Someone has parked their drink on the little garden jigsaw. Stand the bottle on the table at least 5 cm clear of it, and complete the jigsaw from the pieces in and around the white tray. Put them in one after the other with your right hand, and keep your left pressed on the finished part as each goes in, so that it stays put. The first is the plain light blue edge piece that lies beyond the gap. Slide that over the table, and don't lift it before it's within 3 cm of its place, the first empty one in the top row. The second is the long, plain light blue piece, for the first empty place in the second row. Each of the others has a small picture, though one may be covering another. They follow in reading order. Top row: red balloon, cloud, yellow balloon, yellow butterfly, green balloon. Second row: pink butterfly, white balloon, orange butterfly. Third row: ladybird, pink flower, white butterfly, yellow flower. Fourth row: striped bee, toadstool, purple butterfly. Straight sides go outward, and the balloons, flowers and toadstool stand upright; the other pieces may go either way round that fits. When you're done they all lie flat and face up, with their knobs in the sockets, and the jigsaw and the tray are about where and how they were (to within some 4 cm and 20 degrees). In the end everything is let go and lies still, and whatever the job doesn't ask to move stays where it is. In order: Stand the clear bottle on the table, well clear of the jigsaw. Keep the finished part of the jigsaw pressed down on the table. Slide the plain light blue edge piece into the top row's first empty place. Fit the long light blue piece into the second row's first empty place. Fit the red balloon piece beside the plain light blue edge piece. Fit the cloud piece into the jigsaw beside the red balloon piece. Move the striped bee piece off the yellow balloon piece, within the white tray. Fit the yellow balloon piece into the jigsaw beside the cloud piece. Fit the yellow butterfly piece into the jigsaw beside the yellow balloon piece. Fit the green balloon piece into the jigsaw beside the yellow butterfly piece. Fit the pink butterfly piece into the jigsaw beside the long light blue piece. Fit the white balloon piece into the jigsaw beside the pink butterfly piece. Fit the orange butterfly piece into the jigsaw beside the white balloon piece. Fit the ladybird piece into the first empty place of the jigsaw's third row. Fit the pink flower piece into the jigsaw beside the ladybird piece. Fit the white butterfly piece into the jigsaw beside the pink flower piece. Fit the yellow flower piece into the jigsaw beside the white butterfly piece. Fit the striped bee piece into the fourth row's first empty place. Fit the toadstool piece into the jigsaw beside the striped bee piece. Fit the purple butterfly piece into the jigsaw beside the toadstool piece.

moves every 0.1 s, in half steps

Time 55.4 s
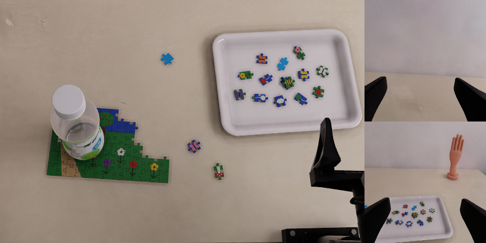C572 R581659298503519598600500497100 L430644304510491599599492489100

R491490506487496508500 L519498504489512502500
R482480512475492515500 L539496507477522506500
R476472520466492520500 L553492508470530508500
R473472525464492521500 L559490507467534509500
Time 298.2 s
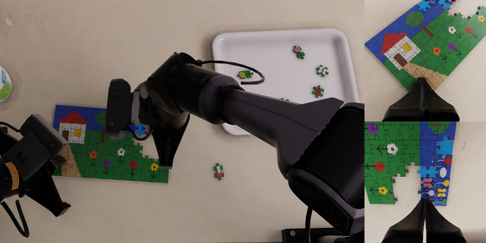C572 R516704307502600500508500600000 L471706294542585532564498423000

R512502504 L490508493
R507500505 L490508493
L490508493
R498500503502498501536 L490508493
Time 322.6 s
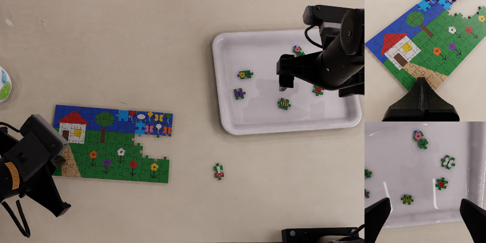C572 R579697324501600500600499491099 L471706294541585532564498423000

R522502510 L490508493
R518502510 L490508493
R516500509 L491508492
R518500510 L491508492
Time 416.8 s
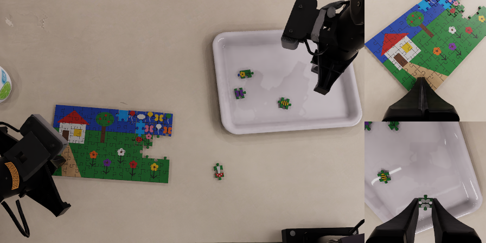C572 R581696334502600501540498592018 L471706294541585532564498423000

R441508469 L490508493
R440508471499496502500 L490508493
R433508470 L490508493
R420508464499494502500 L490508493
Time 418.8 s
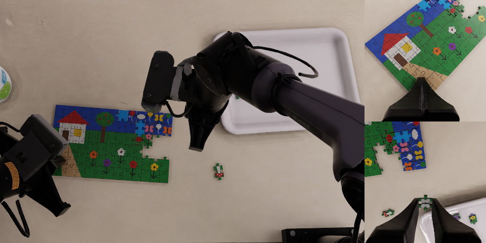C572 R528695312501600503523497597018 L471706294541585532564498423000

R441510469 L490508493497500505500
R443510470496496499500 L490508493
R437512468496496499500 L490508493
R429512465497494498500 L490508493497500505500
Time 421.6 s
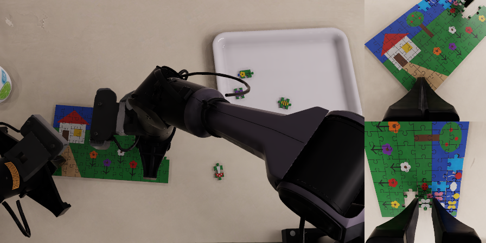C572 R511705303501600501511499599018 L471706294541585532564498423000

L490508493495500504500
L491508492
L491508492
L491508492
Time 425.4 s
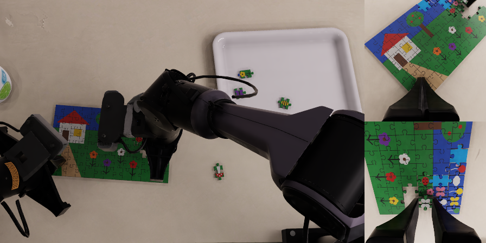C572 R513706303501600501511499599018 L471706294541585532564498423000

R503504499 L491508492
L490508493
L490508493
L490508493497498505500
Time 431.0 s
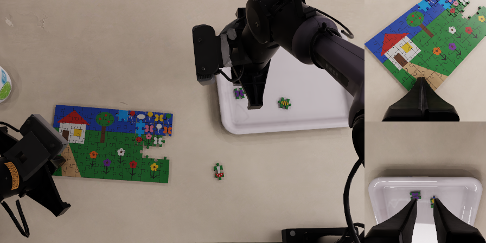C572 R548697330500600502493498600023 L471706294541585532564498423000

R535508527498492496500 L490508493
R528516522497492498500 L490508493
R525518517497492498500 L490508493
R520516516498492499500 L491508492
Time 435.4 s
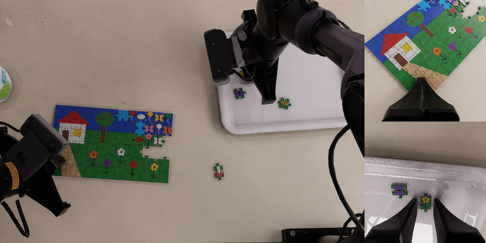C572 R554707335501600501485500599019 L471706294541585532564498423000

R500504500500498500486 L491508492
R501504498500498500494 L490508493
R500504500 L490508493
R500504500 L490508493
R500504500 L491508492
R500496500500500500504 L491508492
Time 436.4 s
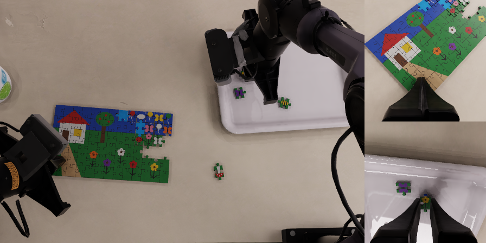C572 R554704334501600500484501599013 L471706294541585532564498423000

R498454506 L491508492
R499470509 L490508493
R499476509 L490508493
R499476509 L490508493
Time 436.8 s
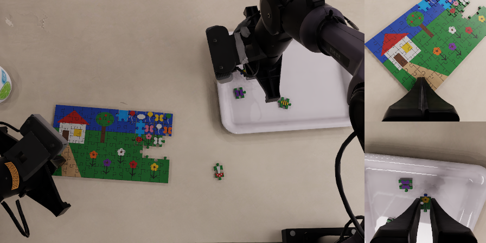C572 R554702334501600499484501599013 L471706294541585532564498423000

R497476508 L491508492
R497480508 L491508492
R499486504 L490508493
R499494502 L490508493
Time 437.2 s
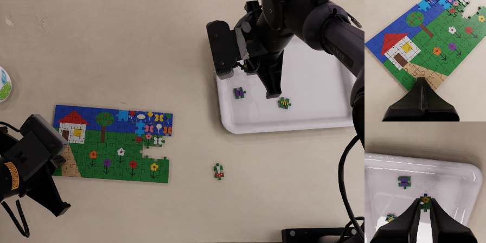C572 R553700335501600501484499599013 L471706294541585532564498423000

L490508493
L491508492
L491508492
L490508493
R493488495500516500500 L490508493
R487478491500532500500 L490508493
R472480481499542502500 L491508492
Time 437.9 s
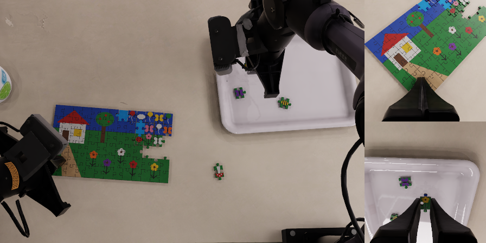C572 R553698334501600501494499600013 L471706294541585532564498423000

R459490472499546502500 L491508492
R450498463499546502500 L490508493
R449504455499548502500 L490508493
R448508452496548502500 L490508493
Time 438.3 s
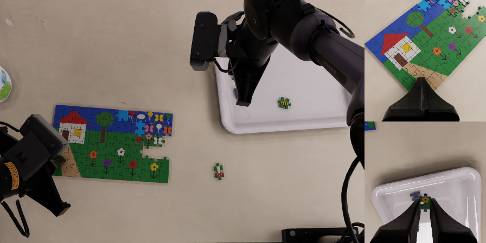C572 R546696329502600501519499598013 L471706294541585532564498423000

R448508452498548503500 L491508492
R449506455498550503500 L491508492
R448506456498550503500 L490508493
R448506456498550503500 L490508493
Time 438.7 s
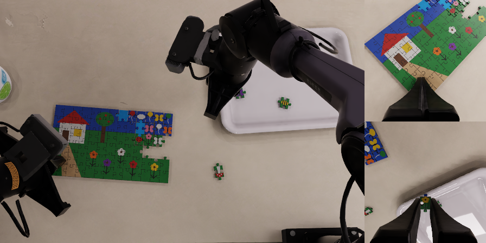C572 R538696323503600500544499590013 L471706294541585532564498423000

R446506455498550503500 L490508493
R447506454499550504500 L491508492
R447506454499550504500 L491508492
R447508454498550503500 L490508493
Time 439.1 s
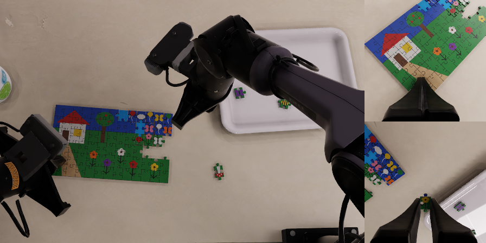C572 R530696316503600500567498575013 L471706294541585532564498423000

R448508456498550503500 L490508493
R448506456498550503500 L490508493
R448506456498550503500 L491508492
R445504457498550503500 L491508492
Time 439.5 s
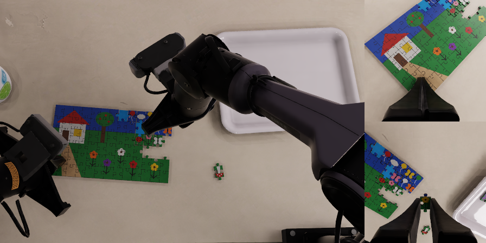C572 R522696310502600500584498554013 L471706294541585532564498423000

R445504457498550503500 L490508493
R446504458498550503500 L490508493
R449508457496550502500 L490508493
R466510469497534501500 L491508492
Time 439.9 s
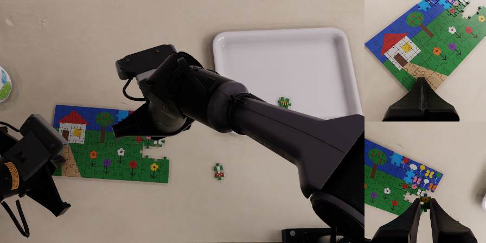C572 R513695304501600502595499530013 L471706294541585532564498423000

R475524476496534499500 L491508492
R482534480496536499500 L490508493
R485532483496530499500 L490508493
R492532490497528501500 L490508493
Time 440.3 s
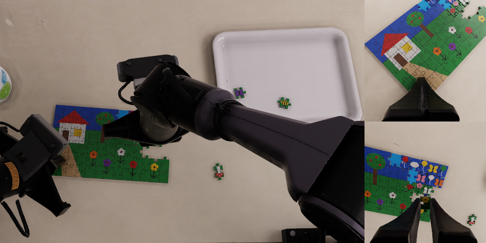C572 R511698302502600500599498513013 L471706294541585532564498423000

R498532496499524502500 L491508492
R502534497497524501500 L491508492
R507536493496524499500 L490508493
R507530493496516499500 L490508493
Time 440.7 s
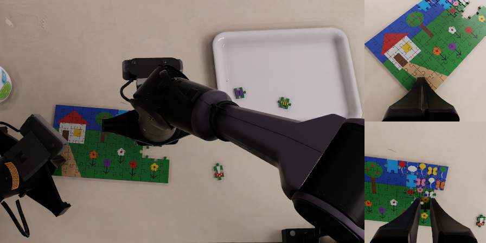C572 R511700302501600501600499502013 L471706294541585532564498423000

R510528492496516499500 L490508493
R512528496496516499500 L491508492
R517530497496518499500 L491508492
R515528496497514498500 L490508493
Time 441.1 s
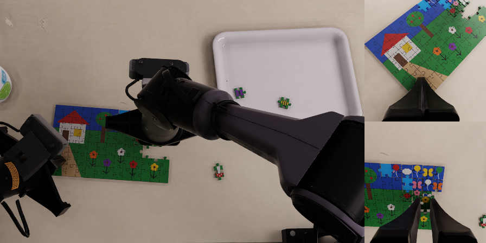C572 R512702303500600501600500496013 L471706294541585532564498423000

R511524495497510498500 L490508493
R507520493497506498500 L490508493
R506518492 L491508492
R506516492 L491508492
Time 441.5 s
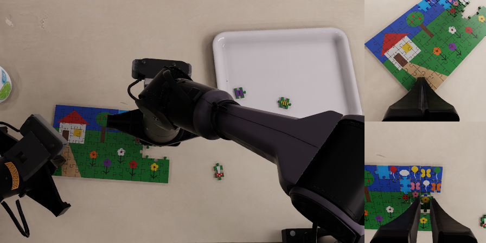C572 R512703303501600501600499493013 L471706294541585532564498423000

R506518492 L490508493
R505514493 L490508493
R502508497 L490508493
R501504498 L491508492
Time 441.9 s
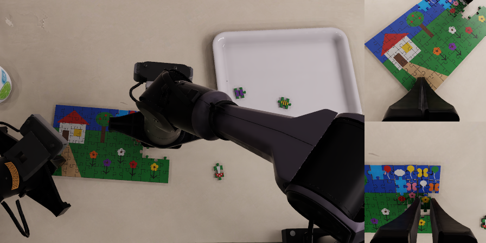C572 R513705302502600499600498492013 L471706294541585532564498423000

L491508492
L490508493
L490508493
L490508493
L491508492
R506502499 L491508492
R509506497 L490508493
R508506498 L490508493
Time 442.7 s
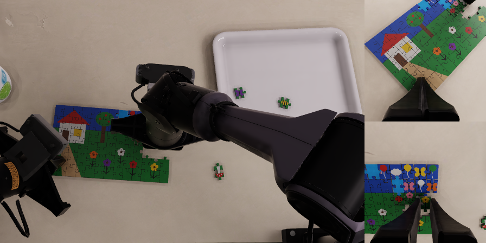C572 R514706301502600499600498492013 L471706294541585532564498423000

R510504500 L490508493
R512504501 L491508492
R509502501 L491508492
R503498502 L490508493
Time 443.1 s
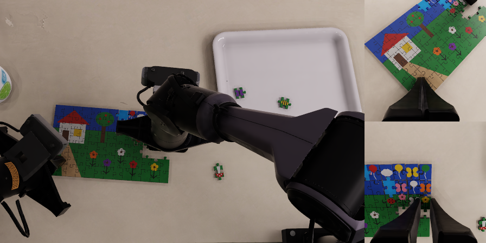C572 R516707301502600499600497491013 L471706294541585532564498423000

R501496503 L490508493
R499496502 L490508493
R499494502 L491508492
R499494502 L491508492
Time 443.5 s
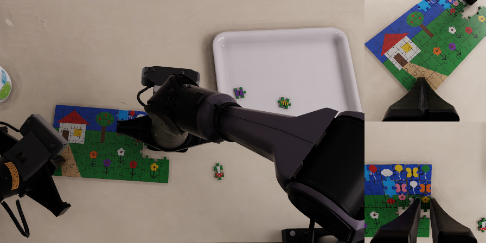C572 R516707301502600499600498491013 L471706294541585532564498423000

R499496502 L490508493
R499496502 L490508493
R499496502 L490508493
L491508492
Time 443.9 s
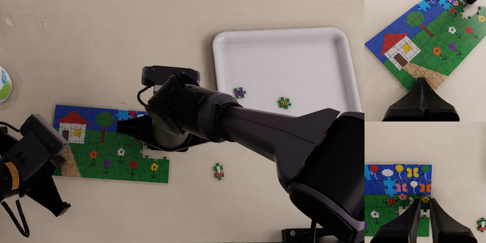C572 R516707301502600499600498492013 L471706294541585532564498423000

L491508492
L490508493
L490508493
L490508493
R500500500500500500514 L491508492
R500500500500500500505 L491508492
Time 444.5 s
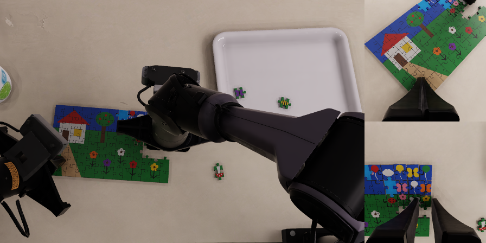C572 R516707301502600499600498492020 L471706294541585532564498423000

L490508493
L490508493
L490508493
L491508492
L491508492
R500484500 L490508493
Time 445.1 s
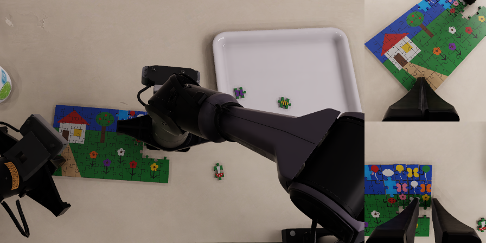C572 R516707301501600499600499492018 L471706294541585532564498423000

R500468500 L490508493
R514448505500502500515 L490508493
R529436511500506500515 L491508492
R551452521500506500508 L491508492
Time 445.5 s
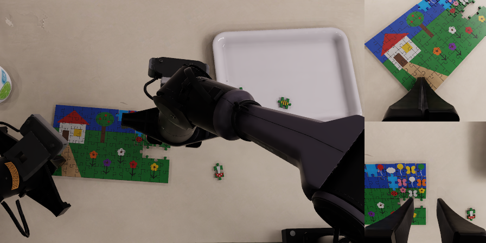C572 R518699302500600500599500489033 L471706294541585532564498423000

R569476526500506500500 L490508493
R570496522 L490508493
R576504521499504497500 L490508493
R577502522 L491508492
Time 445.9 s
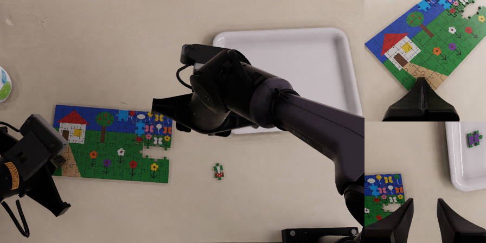C572 R530697306500600499599500486033 L471706294541585532564498423000

R572502526501502498500 L491508492
R574502527501502498500 L490508493
R577502529501502498500 L490508493
R575502528502502497500 L490508493
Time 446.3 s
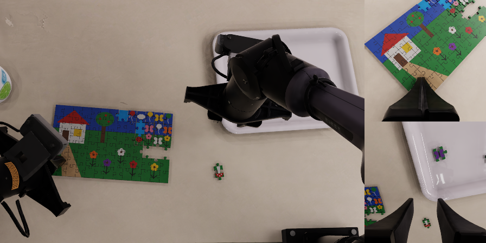C572 R543697310500600498598500482033 L471706294541585532564498423000

R578502527 L491508492
R580502529502502497500 L491508492
R575500525 L490508493
R577500526501502498500 L490508493
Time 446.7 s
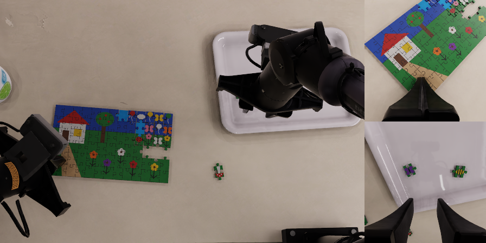C572 R555697314500600498598500479033 L471706294541585532564498423000

R572500526 L490508493
R567502522502500497500 L491508492
R549502517 L491508492
R537510513502500497500 L490508493
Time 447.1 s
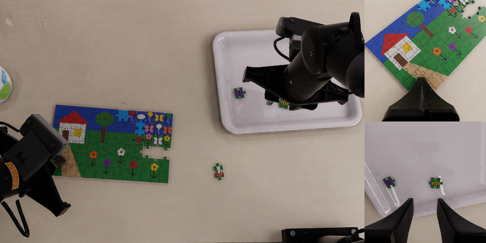C572 R565696318500600499597500477033 L471706294541585532564498423000

R531518512 L490508493
R528522509499502497500 L490508493
R523524506 L491508492
R516526501 L491508492
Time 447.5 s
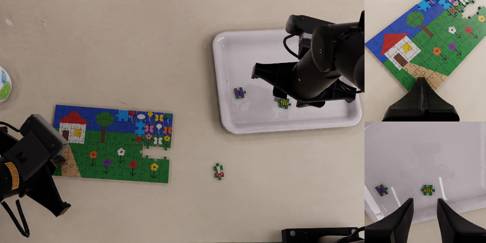C572 R568698319500600500597500475033 L471706294541585532564498423000

R510526500497500498500 L490508493
R506528499 L490508493
R504528498 L490508493
R504526498498502499500 L491508492
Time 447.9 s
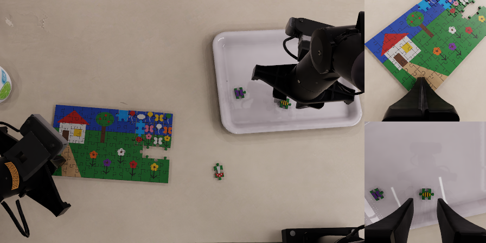C572 R569701320500600500597500475033 L471706294541585532564498423000

R504520498 L491508492
R502514497 L490508493
R502512497 L490508493
R502512497 L490508493
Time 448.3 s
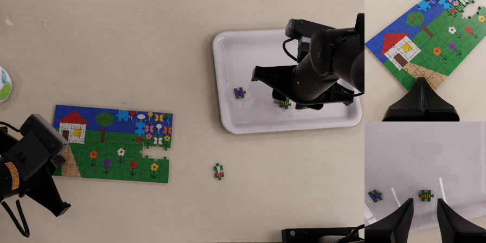C572 R569702320500600501597500475033 L471706294541585532564498423000

R502510497 L491508492
R502510497 L491508492
R502508497 L490508493
R501506498 L490508493
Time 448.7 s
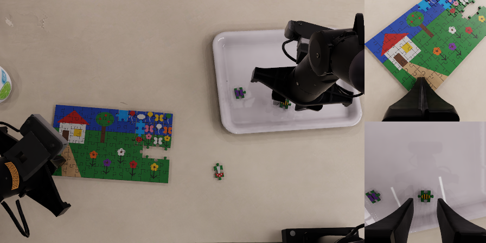C572 R569703319500600500597500474033 L471706294541585532564498423000

L490508493
L491508492
L491508492
L490508493
L490508493
R500508500 L490508493
R499514502500498500500 L491508492
